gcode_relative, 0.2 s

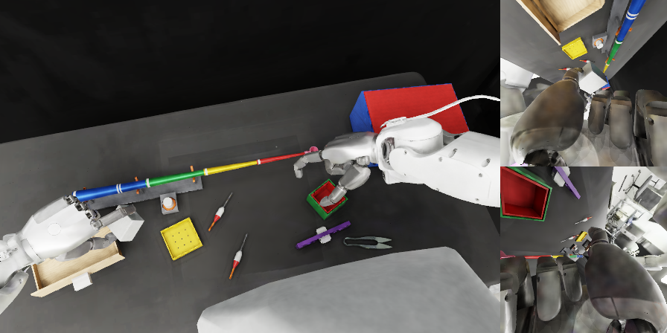R 426 -138 132, -36 52 -78, -92 -34 20, 70, tips -50 -56 202, -49 -136 201, -19 -77 100, 0 -79 94, 19 -84 81. L 421 266 167, 30 -46 -84, 52 -65 55, 47, tips -47 71 199, -47 129 200, -17 76 101, 2 78 95, 22 81 85. Camera 191 52 875, 38 -8 -92, -20 -98 0

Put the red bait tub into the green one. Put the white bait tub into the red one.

T1 G91 G1 X-0.9 Y37.1 Z26.6 A8.2 B10.9 C-3.4 S72.1
T2 G91 G1 X-2.9 Y-36.3 Z27.3 A-13.7 B-0.3 C7.1 S0.0
